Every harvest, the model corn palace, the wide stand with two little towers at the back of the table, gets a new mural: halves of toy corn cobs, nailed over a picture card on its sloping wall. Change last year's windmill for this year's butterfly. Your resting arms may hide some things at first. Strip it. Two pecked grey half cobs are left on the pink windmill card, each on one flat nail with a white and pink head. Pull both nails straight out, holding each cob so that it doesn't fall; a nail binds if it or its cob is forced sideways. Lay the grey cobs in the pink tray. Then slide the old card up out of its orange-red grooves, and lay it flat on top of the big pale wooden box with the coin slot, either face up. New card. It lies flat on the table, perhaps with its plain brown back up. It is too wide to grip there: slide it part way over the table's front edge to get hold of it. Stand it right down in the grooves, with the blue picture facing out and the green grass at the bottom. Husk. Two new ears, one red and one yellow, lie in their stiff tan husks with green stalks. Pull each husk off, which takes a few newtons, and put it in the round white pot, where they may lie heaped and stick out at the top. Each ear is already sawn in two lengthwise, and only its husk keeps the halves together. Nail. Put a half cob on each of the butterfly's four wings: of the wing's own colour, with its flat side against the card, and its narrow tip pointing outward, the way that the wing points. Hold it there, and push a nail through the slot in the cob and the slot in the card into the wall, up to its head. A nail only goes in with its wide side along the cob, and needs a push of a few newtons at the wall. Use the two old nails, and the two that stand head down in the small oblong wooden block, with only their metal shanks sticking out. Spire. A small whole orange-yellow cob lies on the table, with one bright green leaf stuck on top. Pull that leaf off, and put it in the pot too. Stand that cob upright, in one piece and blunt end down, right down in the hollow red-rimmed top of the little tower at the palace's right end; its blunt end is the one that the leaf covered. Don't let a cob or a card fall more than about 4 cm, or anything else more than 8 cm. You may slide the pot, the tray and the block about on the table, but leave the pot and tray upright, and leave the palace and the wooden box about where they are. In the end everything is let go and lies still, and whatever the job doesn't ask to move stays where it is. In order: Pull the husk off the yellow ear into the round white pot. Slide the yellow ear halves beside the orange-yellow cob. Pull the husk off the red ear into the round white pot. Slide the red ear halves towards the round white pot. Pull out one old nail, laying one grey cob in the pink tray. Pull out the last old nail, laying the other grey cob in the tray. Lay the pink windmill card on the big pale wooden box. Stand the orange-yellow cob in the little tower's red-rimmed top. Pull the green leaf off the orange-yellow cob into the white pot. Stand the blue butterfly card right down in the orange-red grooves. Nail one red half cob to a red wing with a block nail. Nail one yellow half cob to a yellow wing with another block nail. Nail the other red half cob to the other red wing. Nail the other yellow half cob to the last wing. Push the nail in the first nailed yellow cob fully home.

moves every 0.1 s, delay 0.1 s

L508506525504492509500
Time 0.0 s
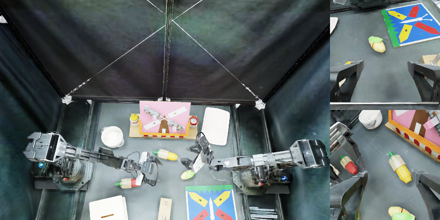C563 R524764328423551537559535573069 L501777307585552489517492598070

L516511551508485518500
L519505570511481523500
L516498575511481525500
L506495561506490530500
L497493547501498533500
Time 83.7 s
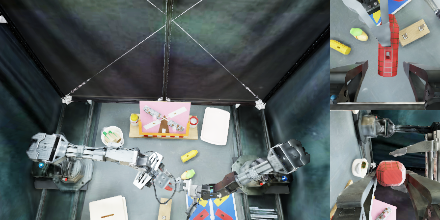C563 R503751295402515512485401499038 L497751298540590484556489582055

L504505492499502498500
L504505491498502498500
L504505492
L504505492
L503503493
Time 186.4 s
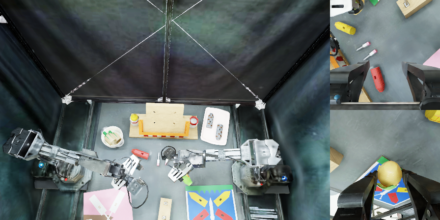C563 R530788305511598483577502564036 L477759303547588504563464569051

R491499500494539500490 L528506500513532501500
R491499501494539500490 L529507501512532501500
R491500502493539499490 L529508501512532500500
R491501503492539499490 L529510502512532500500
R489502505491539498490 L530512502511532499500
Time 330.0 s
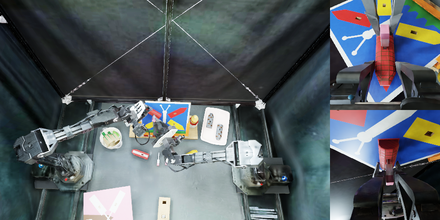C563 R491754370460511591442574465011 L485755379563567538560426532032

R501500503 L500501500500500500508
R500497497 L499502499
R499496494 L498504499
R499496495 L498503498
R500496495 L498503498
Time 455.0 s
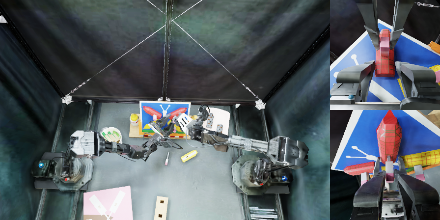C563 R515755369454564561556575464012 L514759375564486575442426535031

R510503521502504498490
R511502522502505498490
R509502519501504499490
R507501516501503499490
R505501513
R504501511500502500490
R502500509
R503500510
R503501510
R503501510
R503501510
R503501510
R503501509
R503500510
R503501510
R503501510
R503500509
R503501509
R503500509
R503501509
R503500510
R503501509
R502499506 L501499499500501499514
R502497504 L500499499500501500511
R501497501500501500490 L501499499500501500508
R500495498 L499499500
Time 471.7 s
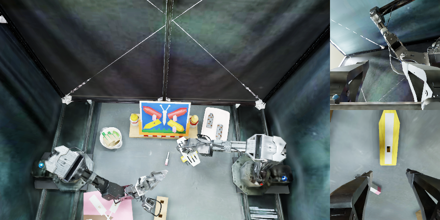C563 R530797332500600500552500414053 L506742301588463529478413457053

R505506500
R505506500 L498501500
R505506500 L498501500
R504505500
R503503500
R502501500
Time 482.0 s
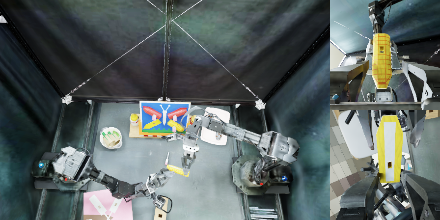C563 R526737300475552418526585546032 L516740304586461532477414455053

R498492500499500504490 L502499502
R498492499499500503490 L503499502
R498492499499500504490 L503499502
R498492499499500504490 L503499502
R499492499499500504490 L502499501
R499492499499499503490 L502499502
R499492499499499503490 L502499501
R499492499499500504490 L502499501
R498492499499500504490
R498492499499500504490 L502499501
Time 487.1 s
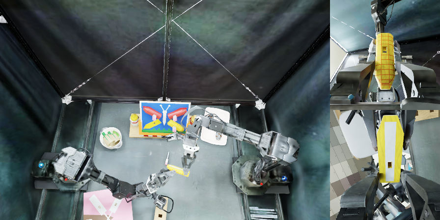C563 R526737300475551418525586545033 L516738304585459532475414455032

R499495499500500502517 L501504501
L501503500
L500503500
L500502500
L501503500
R501501501 L501503500
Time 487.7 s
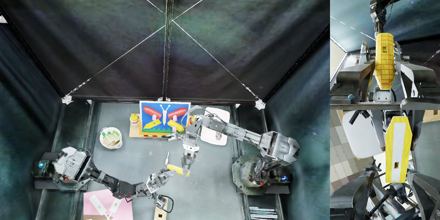C563 R526735300473549417523587544051 L516738304585459533476414455032

L500503500
L501502500
L500502500
L500502499
L501502500
L501503499
L501503499
L500503499
L500503499
L500503499
L500502500
L500503498
L500503499
L500503499
R504493511499500500487 L494499489
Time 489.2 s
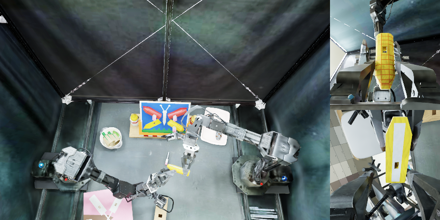C563 R526735300474550418523586545051 L517738304585459533476414455032

R508486523499500500487 L488497479
R507487532501504498491 L475487495490500499490
R504493536504508496500 L465478516480501497490
R504520527509511483500 L461489543472499495490
R507542518513513473500 L462510558469498495490
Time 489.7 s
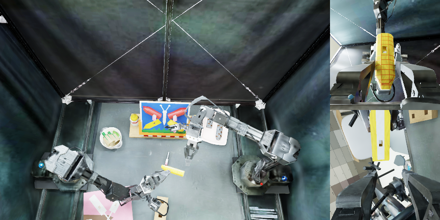C563 R528732309472554420530584546038 L509734305584463539474409469032

R510554511516513467500 L464531562469496495490
R513560507517511464500 L465540560471495495490
R515561507518510464500 L463545555473494493490
R517561509520510464500 L462546552475492492490
R517557513523510466500 L460546547478491491490
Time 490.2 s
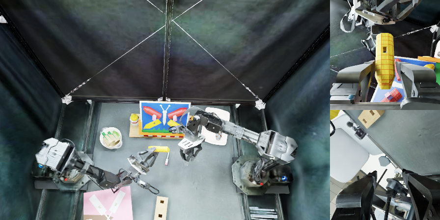C563 R532751313492580441572546552038 L494748330578477558463408513032

R517555515526510468500 L458550545480490492490
R515550518529510471500 L453548542481490490490
R514546520531510473500 L450547539482490489490
R510541522534509476500 L465530525490493494490
R506536525536509479500 L481515512498496500490
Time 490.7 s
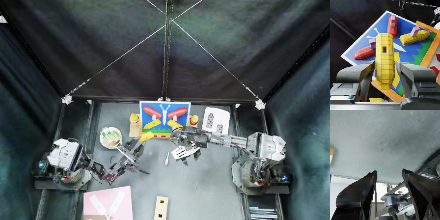C563 R538771319524594476589488544038 L477766348565486575443426535032

R499529525538508485500 L492506502
R494525526540508488500 L495504500
R488520525542507493500 L495504500
R483516524543506497500 L495504500
R476511521543504502500 L495503500
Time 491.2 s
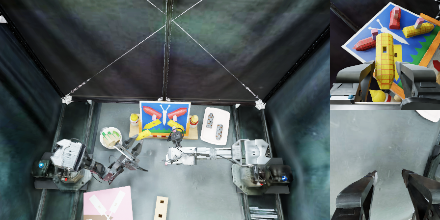C563 R535783327542588524588455511038 L475768350563486576441427535032

R471507518542503506500 L496503500
R466504512541502511500 L496504500
R461502507541500514500 L495503500
R458502500538499517500 L495503500
R456502495536499520500 L495503500
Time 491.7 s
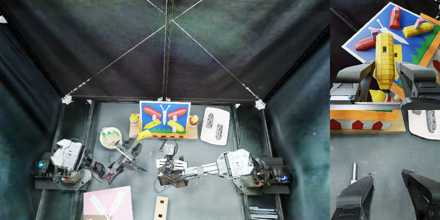C563 R521786331534565568594471480038 L475768350563486576441427535032

R464510495528500517500 L496504500
R474517497521502513500 L496503500
R486526501512502507500 L497503500
R493531503506500503500 L497503500
R497521504503499500500 L497502500
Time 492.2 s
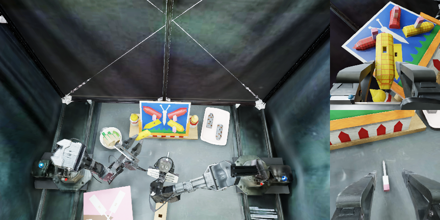C563 R509795328525547584596498472038 L474768350563486576442427535032

R498509504503499500500 L497502500
R499500504503499500500 L497503500
R499499504503499500500 L497503500
R499498504503499500500 L498502499
R499499504503499500500 L497502500
R499498504503499500500 L497502499
R499498504503499500500 L497503500
R499499504503499500500 L498502499
R499498504503499500500 L498502499
R499498504503499500500 L498502499
R499498504503499500500 L497503500
R499498504503499500500 L498502499
R499498504503499500500 L498502499
R499498504503499500500 L498502500
R499504504503498501500 L498502500
R498511504503496501500 L498502500
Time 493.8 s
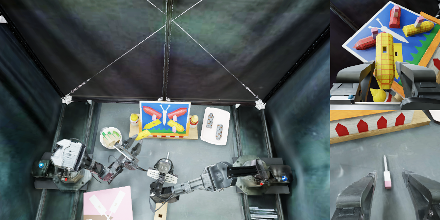C563 R508799328525547585596498473038 L474769350563486576442426534032

R499514505503495500500 L498502499
R500514505503496499500 L499502499
R501512505503496499500
R502508505504497499500 L498502500
R502506505504497499500 L498502500
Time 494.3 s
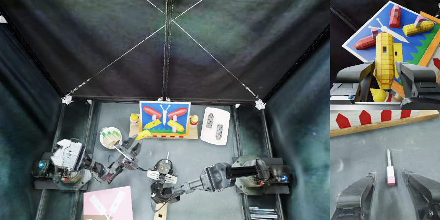C563 R507804329521548585597500476038 L474769350563486576442426534032

R502507505504497499500
R502508506503497499500 L499502499
R502509505503497499500 L499502499
R502507505504498499500
R502504504504498499500 L498501500
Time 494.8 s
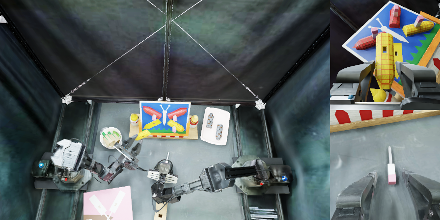C563 R507807329519548586598500478038 L474769350563486576442426534032

R502501504503498499500 L498501500
R502500504503498499500
R502499504503498499500
R502499504503498499500
R502499504503499499500
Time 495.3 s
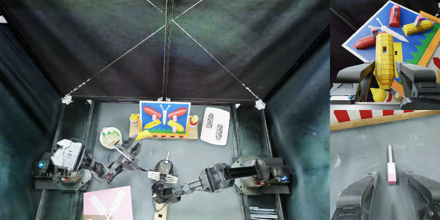C563 R507808329518548586598500479038 L473769350563486576443426534032

R502499504503499499500
R502498504503499499500
R502498504503499499500
R502498504503499499500
R502499504503499499500
R501498504503499499500
R501499503503499499500
R502499503503499499500
R502500503
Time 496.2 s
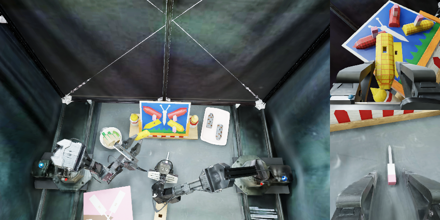C563 R507808329519547586598500479038 L473769350563486576443426534032

R502500503
R502500503
R502500503
R501500502
R501501502
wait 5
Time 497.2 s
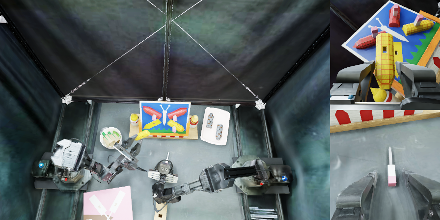C563 R508808330518545587598500480038 L473769350563486576443425534032

hold
hold
hold
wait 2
R500500500500500500461
R501500500500500500461
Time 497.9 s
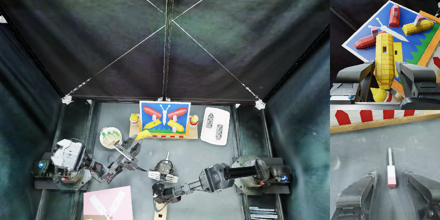C563 R508808330518545588598500480031 L473769350563486576443425534032

R500500500500500500476
R500500499500499500489
R500499499499500500489
R499500499499500501489
hold
R500485500
R500471500
R498456499499500502490
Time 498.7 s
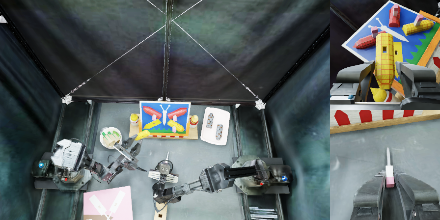C563 R508807330518544588598499480012 L473769350563486576443425534032

R495447498499499504490
R486437496496499515490
R478429494493499526490
R472424493489499535490
R470424492487500539490
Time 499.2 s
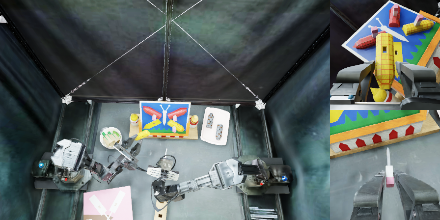C563 R504785329510551586597516480012 L473769350563486576443425534032

R471427494486500540490
R472428497485500541490
R475433505485500540490 L520501501
R479437512485501538490 L539503502499501500490
R488463524489501526490 L539505511
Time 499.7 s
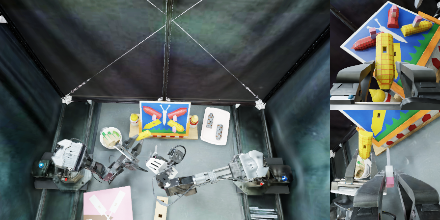C563 R493759326479563575576559472012 L475769350564487576443425535032

R494486532493501516490 L530507519
R498504534497501507490 L516509526
R500511533499500503490 L509510527
R500505521 L505507518
R499497510 L505502508
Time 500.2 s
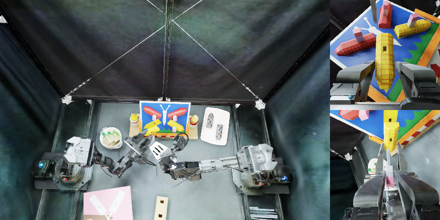C563 R490755339466564569559572463012 L485774359564488576444425535032

R499493503 L505499501
R499492503 L505499500
R499492502 L505499499
R499492503 L504498500
R499492502 L504498500
R499492502 L504498500
R499492503 L504498500
R498491502 L504498499
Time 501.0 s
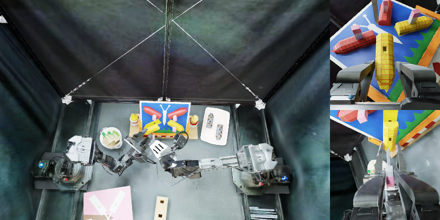C563 R490756340466563569559572463012 L485774360564488576444425535032

R499493502 L504498499
R499494503 L503499500
R499494502 L503499500
R498494503 L502499500
R498494503 L503499499
R499495502 L502498500
R499495501 L502498500
R499495502 L502498500
R499495502 L503499499
R499496502 L502498500
R499496503 L502499500
R499495502 L502499500
R499496501 L502499500
R499497501
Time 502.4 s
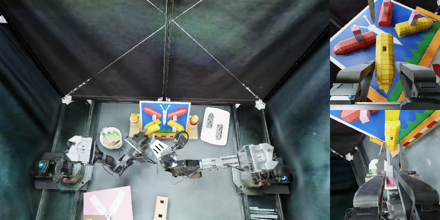C563 R490755340465563569559572464012 L485774360564487576444425535032

R499497500
R499498500 L502499500
R499498501 L502499500
hold
hold
R499498500
R499498500
R499498500
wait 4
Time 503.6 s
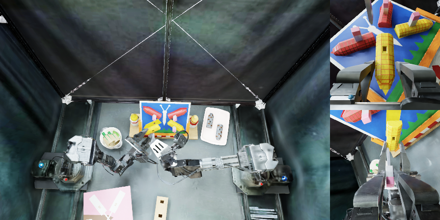C563 R490754341465563569558573464012 L486774360564487576443426535032

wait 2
R499507506 L500504506500499501490
R499514511500501499490 L501507511500498502490
R499513510 L500506511500498502490
R501518510 L499505512500498502490
R501522510 L501505511499498502490
R501523509499501497490 L500505512499497502490
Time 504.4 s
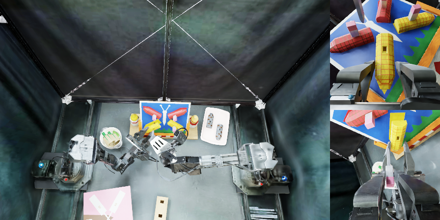C563 R489755344464562569557574464012 L486776363563489577444425535032

R502520506499501497490 L500503508
R501518505 L499501504
R502518505 L499500502
R501519505 L499500502
R502520505 L498500502
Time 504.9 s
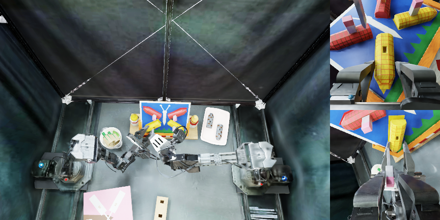C563 R489757347464562569557574463012 L487777365562490578444425535032

R501519506499501498490 L499500502
R502518505 L499499502
R502517503 L499499502
R502515500 L499499502
R501514499 L499499502
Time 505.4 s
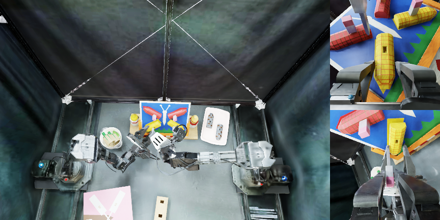C563 R489759350464563569556574462012 L487777365562490578444425535032

R502514500 L499499502
R502514499 L498499502
R502513499
R502514499 L499499501
R501510499 L499499501
R501509499
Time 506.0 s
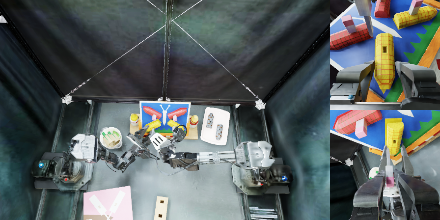C563 R489761350465563569557573462012 L487777366562490578444424535032

R501508499
R501509498
R501509499
R501508499
R501509499
R501508499
R501509499
R501506499
R500504499
R500502499
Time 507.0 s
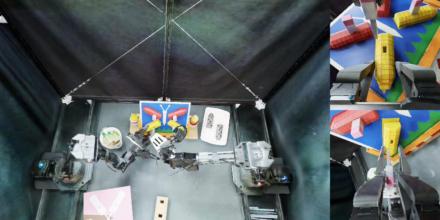C563 R490762350466564569558572462012 L486777366561490578445424534032

hold
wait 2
R500502501 L500499501501501499490
R500504504 L501499502
R500505506 L500499503500501498490
R500505508 L501501503
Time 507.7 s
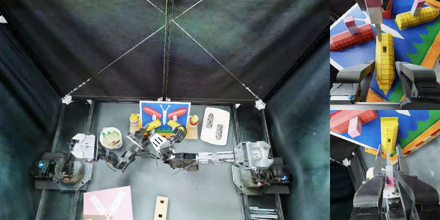C563 R489763350466564569558572462012 L486777366562489578444424533032

R501506509 L501502502500501498490
R502505509 L501502502
R501503506 L501503501
R501501503 L500503500
R501500502 L501503500
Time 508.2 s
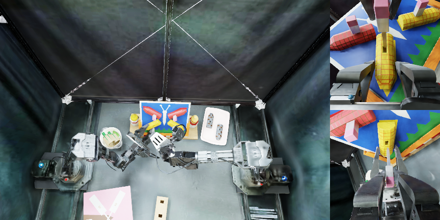C563 R489765352466564569558572462012 L486776367562487577443425533032

R501501502 L501503500
R501499502 L501504500
R500500501 L501503499
R501499503 L500503500
L500504500
L501503499
L501503499
L500503500
L501503500
L501503500
L500503500
L500503500
L500503500
R500501503 L501506501
R501504505500499500490 L501507503
R501504506 L502507503
R502504506 L501505502
R501502506 L501504501
R501501505 L500504501
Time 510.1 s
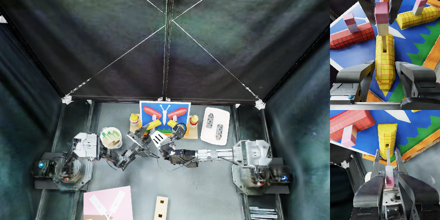C563 R490767355465564569558572462012 L487777368562487577443425533032

R500501505 L500504501
R500503506 L501503500
R500504506 L500503501
R500505506 L500503501
R500506507 L501503500
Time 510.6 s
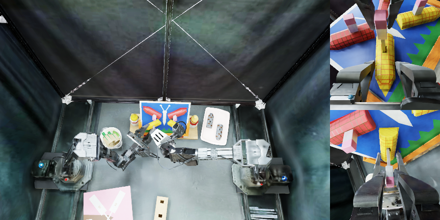C563 R490767357465564569558573462012 L487777368562487577443425533032

R500506507 L500503501
R500505506 L500503501
R500504505 L500503500
R500505505 L501503500
R500505505 L501504500
R500504505 L500504501
R500505505 L501503500
R500504505 L501503500
R500504505 L501503500
R501505505 L500504501
R500504505 L501503500
R501504505 L500503501
R500504505 L501503500
R500504505 L501503500
R501503505 L500504501
R500504504 L501503501
R500507508 L501503500
R500509512 L501503500
R500509514 L500504500
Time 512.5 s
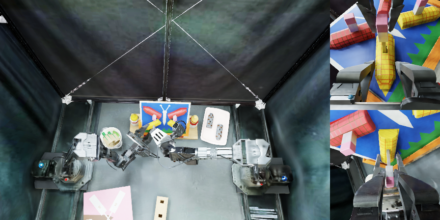C563 R490768358464563569558573463012 L487777368562487577442426534032

R501510515 L501503501
R503509518 L501503500
R504508520501503499490 L501503500
R504506513 L500503500
R504504512 L500503500
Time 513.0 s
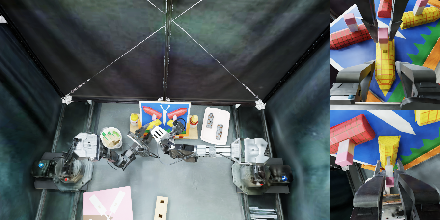C563 R489771361464563569558573463012 L487777368562487577442426534032

R504504511 L500503500
R505505513 L500503500
R505506515 L500503500
R504505514 L500504500
R503505513 L500504500
